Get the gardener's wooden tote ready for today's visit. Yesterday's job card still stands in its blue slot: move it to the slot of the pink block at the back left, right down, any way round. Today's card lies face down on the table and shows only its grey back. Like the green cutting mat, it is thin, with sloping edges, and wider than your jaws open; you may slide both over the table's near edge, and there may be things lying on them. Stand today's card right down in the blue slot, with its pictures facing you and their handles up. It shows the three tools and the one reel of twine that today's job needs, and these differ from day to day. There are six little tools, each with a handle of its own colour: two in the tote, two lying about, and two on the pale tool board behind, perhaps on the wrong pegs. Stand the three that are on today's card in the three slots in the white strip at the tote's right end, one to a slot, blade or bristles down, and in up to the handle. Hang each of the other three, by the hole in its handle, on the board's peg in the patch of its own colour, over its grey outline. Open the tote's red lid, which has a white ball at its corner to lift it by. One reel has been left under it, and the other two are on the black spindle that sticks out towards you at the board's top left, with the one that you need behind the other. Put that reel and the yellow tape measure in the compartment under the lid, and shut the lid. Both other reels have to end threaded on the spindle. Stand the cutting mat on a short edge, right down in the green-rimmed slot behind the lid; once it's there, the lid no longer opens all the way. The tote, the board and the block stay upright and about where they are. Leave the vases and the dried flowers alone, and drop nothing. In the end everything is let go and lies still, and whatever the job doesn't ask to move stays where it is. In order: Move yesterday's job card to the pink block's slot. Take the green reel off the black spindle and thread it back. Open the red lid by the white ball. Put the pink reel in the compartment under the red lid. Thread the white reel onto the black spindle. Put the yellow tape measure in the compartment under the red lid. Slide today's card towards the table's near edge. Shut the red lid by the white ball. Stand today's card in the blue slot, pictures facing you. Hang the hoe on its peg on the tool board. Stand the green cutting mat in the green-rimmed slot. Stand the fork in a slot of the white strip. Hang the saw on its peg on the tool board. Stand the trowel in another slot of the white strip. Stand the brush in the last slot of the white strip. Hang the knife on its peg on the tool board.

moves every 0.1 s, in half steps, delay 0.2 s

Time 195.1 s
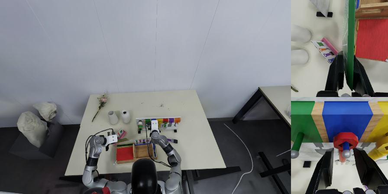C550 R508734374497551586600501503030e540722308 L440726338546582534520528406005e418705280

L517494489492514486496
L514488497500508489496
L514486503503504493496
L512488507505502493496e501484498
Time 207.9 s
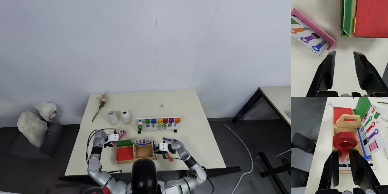C550 R509732322413550499492489599014e570717285 L430743339523597505513502401030e424697291

R501510498
R499510497
R496506499
R495506496
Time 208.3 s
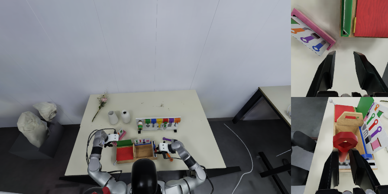C550 R509734322414550497490490599014e570717285 L430743339523597505513502401030e424697291

R495508496496498499490
R497510497494498498490
R497512501490498498490
R500512506488500498490
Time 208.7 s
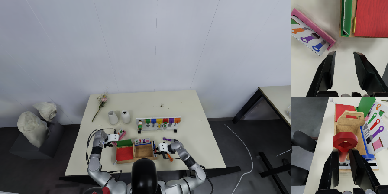C550 R509735322414551496489490599014e570718286 L430743339523597505513502401030e424697291

R500510506492500499490
R501506503
hold
hold
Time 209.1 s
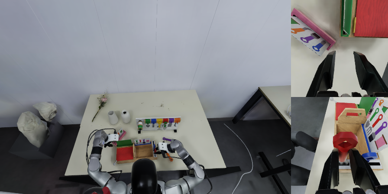C550 R509737323414551493489496599014e569719287 L430743339523597505513502401030e424697291

hold
R499510502494496498490
R500520506491492496490
R499530508493492497490
R502536505494496498490
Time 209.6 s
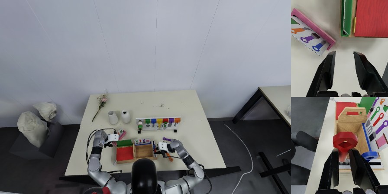C550 R509738323414551491488497599014e568719288 L430743339523597505513502401030e424697291

R501536503
R502538501
R500530500
R500524500
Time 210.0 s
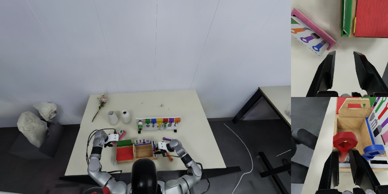C550 R509743324415551487486501599014e566721289 L430743339523597505513502401030e424697291

R498512499
R498506499
R498502499500500500517
R498502499500500500517
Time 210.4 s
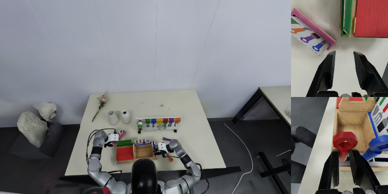C550 R509747324415552487485501599014e566723289 L430743339523597505513502401030e424697291

R498500499500500500514
hold
hold
hold
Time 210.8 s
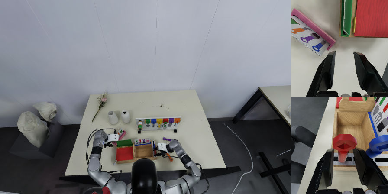C550 R509747324415552487486501599029e566723289 L430743339523597505513502401030e424697291

hold
R527496502
R556494505
R553490535499502502500
R526484560500504504500
R508486568500506504500
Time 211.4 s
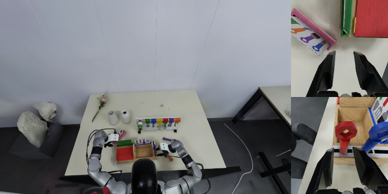C550 R514747325416553487485501599029e566722289 L430743339523597505513502401030e424697291

R509500542
R495508519e492488516
R480508507e496490511
R470504501
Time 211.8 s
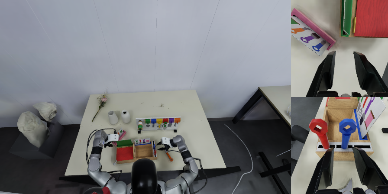C550 R515746334415551489488501599029e563722294 L430743339523597505513502401030e424697291

R478500500
R479498498
R480496501
R478496500
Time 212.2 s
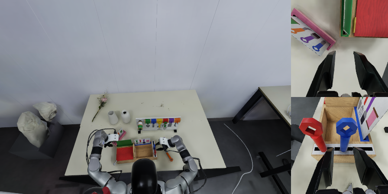C550 R512748334415552489488501599029e562721295 L430743339523597505513502401030e424697291

R480498501
R481498499
R483498500
R487496501e500490506
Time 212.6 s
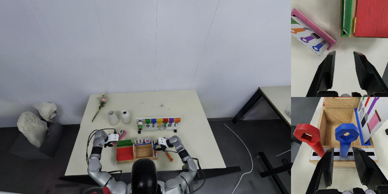C550 R509748334415551489488501599029e561722296 L430743339523597505513502401030e424697291

R493496502e500490506
R497494501
R499494502
R499494502
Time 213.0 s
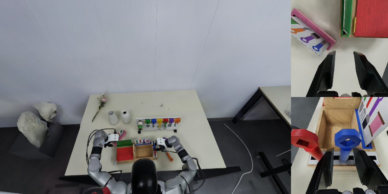C550 R507749334415552489487501599029e561721296 L430743339523597505513502401030e424697291

R499492504
R499494502
R501496503
hold
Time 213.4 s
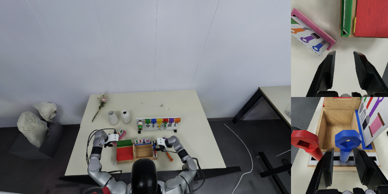C550 R507749334415551489487501599029e561721296 L430743339523597505513502401030e424697291

hold
hold
hold
R500498500498500499471
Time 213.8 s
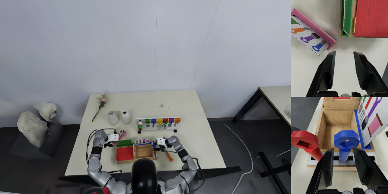C550 R507748334415551489488501599029e561721296 L430743339523597505513502401030e424697291

R500498500498500499471
R500500500498500499484
R500502500500500500488
R500502500500500500488
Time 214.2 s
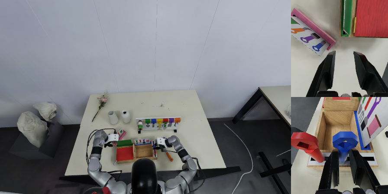C550 R507748334415551489488501599013e561721296 L430743339523597505513502401030e424697291

R498500499500500500488
R499474497
R499446497
R498424499
R496420499
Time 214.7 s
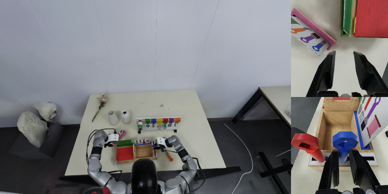C550 R508746334415552489488501599014e561720296 L430743339523597505513502401030e424697291

R497438501502510501490
R496454505502522501490
R494470510504536500490
R494480515504542501490
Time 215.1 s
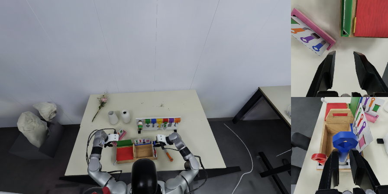C550 R507734334415552493491500600014e564714297 L430743339523597505513502401030e424697291

R497486518504546501490
R498486523504546501490
R500488528504546501490
R503492531501546503490
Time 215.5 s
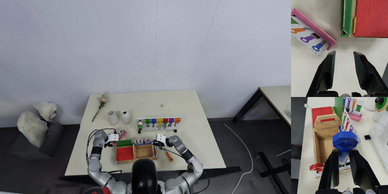C550 R506731337416552515516498599014e567712293 L430743339523597505513502401030e424697291

R508496535500548504490
R508496535500548504490
R507498537502546505490
R508498540502546505490
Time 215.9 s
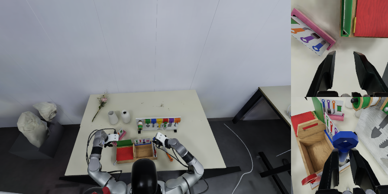C550 R507730342423551539543497590014e567713292 L430743339523597505513502401030e424697291

R511502543500548506490
R513504544500548506490
R514506542500548504490
R518508543500548504490
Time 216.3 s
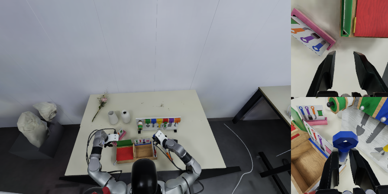C550 R507730348435548559566498575014e565717294 L430743339523597505513502401030e424697291

R516510541499548504490
R514508542499548504490
R511506539497548501490
R510508534497548501490
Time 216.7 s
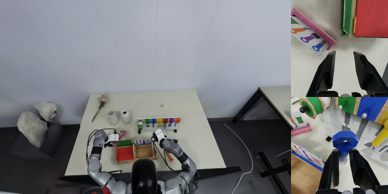C550 R508731355452546575584500554014e560722296 L430743339523597505513502401030e424697291

R508510529496548500490
R507510526494548500490
R505508521493546497490
R504510517491546496490
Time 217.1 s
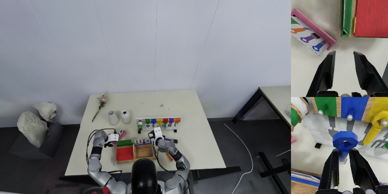C550 R508732360475547584596502528014e552726300 L430743339523597505513502401030e424697291

R502508518493532497490
R501506520496520499490
R505502521499510497490
R500500517501506496490
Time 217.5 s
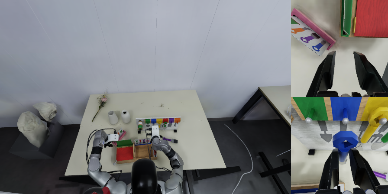C550 R508733363494552585600502505014e544727304 L430743339523597505513502401030e424697291

R499496519503504497490e484498507
R497496518
R499494519
R503492514
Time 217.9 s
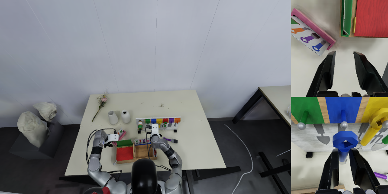C550 R508734366497553584600502502014e542726305 L430743339523597505513502401030e424697291

R501494509
R499494504
R499494504
R499492504
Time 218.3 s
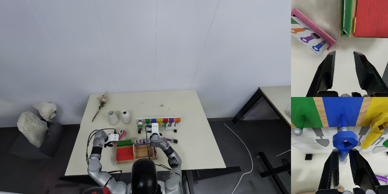C550 R508734368498554584600502501014e541726306 L430743339523597505513502401030e424697291

R497492503
R497494501
hold
hold
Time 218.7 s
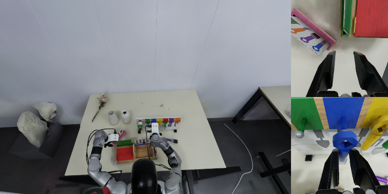C550 R508734368498553585600502501014e541725306 L430743339523597505513502401030e424697291

hold
R499498502
R499496504501498498490
R500498504
R502500505500498500490
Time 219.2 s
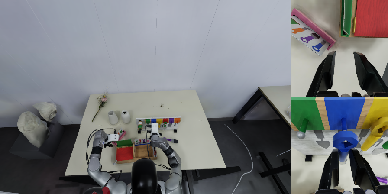C550 R508733369498552586600501502014e541725306 L430743339523597505513502401030e424697291

R504502506
R505502508
R505502508
R503500510
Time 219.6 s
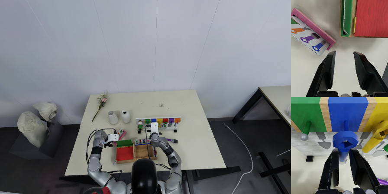C550 R507733369497552586600501503014e541725306 L430743339523597505513502401030e424697291

R502500511
R504500512
R503500510
R502500505
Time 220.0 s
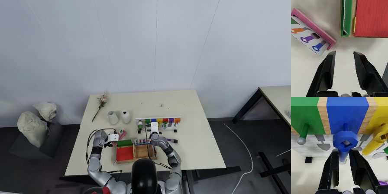C550 R508733371497552586600501503014e540724307 L430743339523597505513502401030e424697291

hold
hold
hold
R502502505
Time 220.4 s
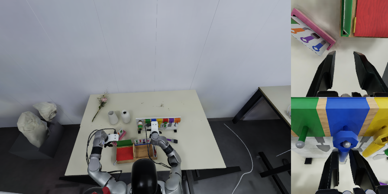C550 R508733371497552586600501503014e540724307 L430743339523597505513502401030e424697291

R503502510
R503502514
R503502514
R503502510
R502502505
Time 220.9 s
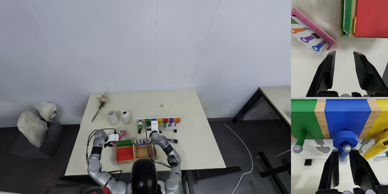C550 R508733373497552586600501503014e540723307 L430743339523597505513502401030e424697291

R501502503500500500517
R500500500500500500517
R500500500500500500514
hold
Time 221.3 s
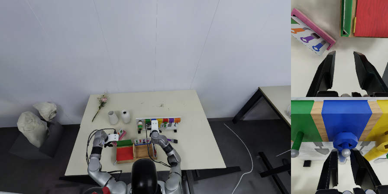C550 R508734374497552586600501503022e540722308 L430743339523597505513502401030e424697291

hold
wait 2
R501484475
R502468451
R525480445499496502500
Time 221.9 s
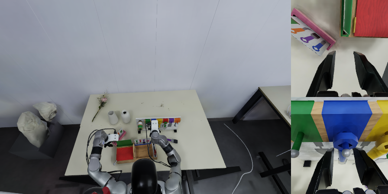C550 R508733374498551586600500502029e540723307 L430743339523597505513502401030e424697291

R553504456500494500500
R571518465
R565508482501494503500
R569500499
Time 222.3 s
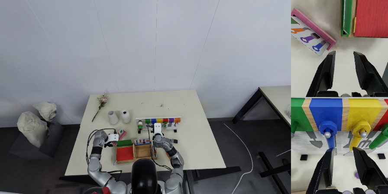C550 R515731366499551586600499502029e546725304 L430743339523597505513502401030e424697291

R569498510
R555502508500500504500
R538506519
R526508527
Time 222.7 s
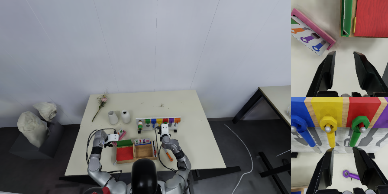C550 R526731366495550586600500505029e555724300 L430743339523597505513502401030e424697291

R522508532
R517506522
R512506518
R509506516
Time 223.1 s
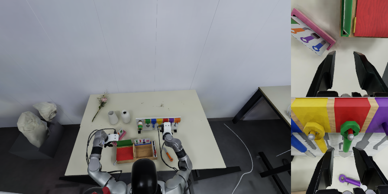C550 R529732370494550586600502505029e556723300 L430743339523597505513502401030e424697291

R508508518
R504510517
R504508517
R504508519
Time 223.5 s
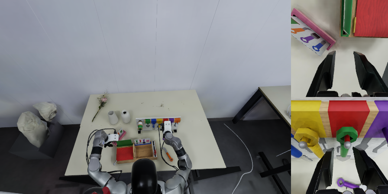C550 R530733373495550586600501505029e555722301 L430743339523597505513502401030e424697291

R504506512
R504506506
R504502501
hold
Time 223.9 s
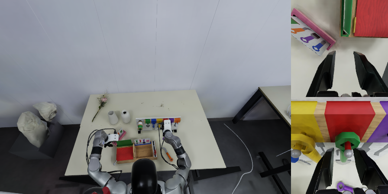C550 R530734375495550586600501505029e554721302 L430743339523597505513502401030e424697291

hold
R502502501500500500471
R502500501500500500471
R502500501500500500484
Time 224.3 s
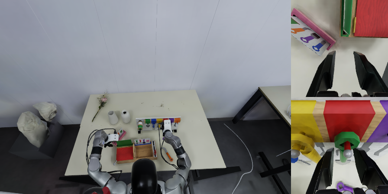C550 R530734375496550586600501505023e554721302 L430743339523597505513502401030e424697291

R500500500500500500487
R500500500500500500487
R500500500500500500487
R501498496498504499490
R503498493498506499490
R502496490497508501490
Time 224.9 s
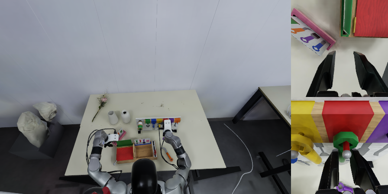C550 R531734375496550586600501504014e554721302 L430743339523597505513502401030e424697291

R502494488497508501490
R499498491
R498500495
R499502497
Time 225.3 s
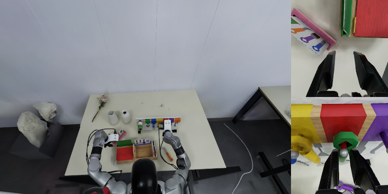C550 R531733374501551586600500499014e554722302 L430743339523597505513502401030e424697291

hold
hold
hold
hold
hold
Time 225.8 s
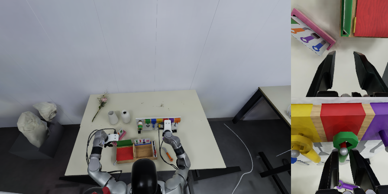C550 R531733374501551586600500499014e553722302 L430743339523597505513502401030e424697291

R497502497
R498502495
R498502493
R501502492
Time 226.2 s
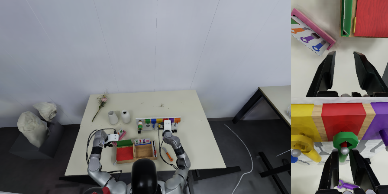C550 R531733374501551586600500499014e553722302 L430743339523597505513502401030e424697291

R502502490
R502500490
R502500490
R503500493
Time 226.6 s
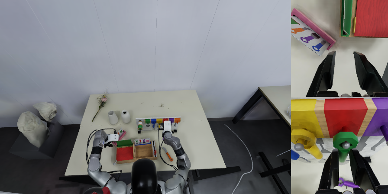C550 R531733372500551586600501499014e554723301 L430743339523597505513502401030e424697291

R504500495
R505500498
R504500500
R504500500
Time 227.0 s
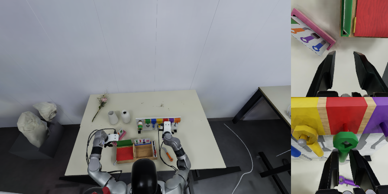C550 R530733371500551586600501499014e554723301 L430743339523597505513502401030e424697291

R504500500
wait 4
R501500492
R502502484
R496500473499490502490
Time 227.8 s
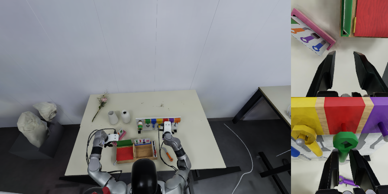C550 R531733371501551586600501499014e555723300 L430743339523597505513502401030e424697291

R490496466501482503490
R480492464502468501490
R471492465502458501490
R469492469500452500490
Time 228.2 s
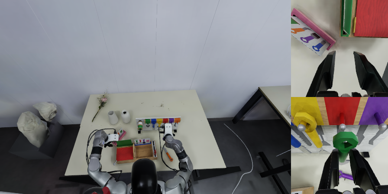C550 R531733366496552585600501505014e558724298 L430743339523597505513502401030e424697291

R467494468500452500490
R472494468500454500490
R476496469503454499490
R476496469503454499490
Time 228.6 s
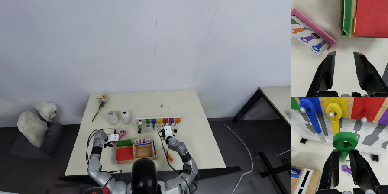C550 R526732360471552580594502533014e563721294 L430743339523597505513502401030e424697291

R476496469503454499490
R476496469501454498490
R477496470501456498490
R479498471500456500490
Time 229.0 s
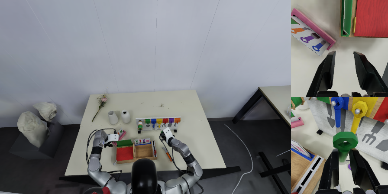C550 R522731354449552569581502558014e567717291 L430743339523597505513502401030e424697291

R479494472502456501490
R480494473504456500490
R479494472503456499490
R480496473503456499490
